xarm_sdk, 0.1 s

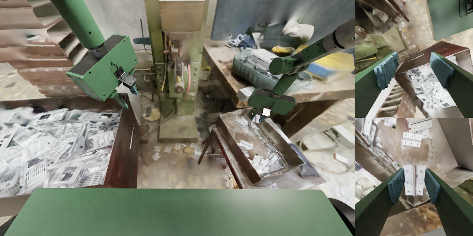R 534 -403 780, -1 0 -100, 40 92 0, 34. L 434 158 1004, 16 -6 -99, -91 37 -17, 55. Base. Head 0 50. Camera 138 0 1259, 64 1 -77, 1 -100 0
right.set_servo_cartesian([533.8, -403.4, 780.3, -179.9, -0.4, 156.4])
right.set_gripper_position(340)
left.set_servo_cartesian([434.5, 157.9, 1004.1, -170.1, 0.3, -111.9])
left.set_gripper_position(539)
base.move(0.0, 0.0, 0.0)
head.move(0.0, 50.1)

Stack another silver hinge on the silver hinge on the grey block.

right.set_servo_cartesian([528.4, -403.1, 818.5, -180.0, -0.2, 145.8])
right.set_gripper_position(228)
left.set_servo_cartesian([434.6, 157.9, 1004.2, -170.1, 0.2, -111.9])
left.set_gripper_position(547)
